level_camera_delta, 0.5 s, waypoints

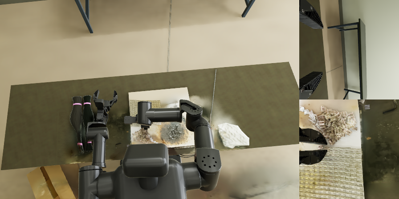R -47 1363 262, 0 100 -1, -1 1 100, 13. L -316 1273 499, 3 28 96, 100 2 -4, 105. Camera 1411, -1 95 32, 100 2 0

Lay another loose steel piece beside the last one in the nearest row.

R499505501500500500495
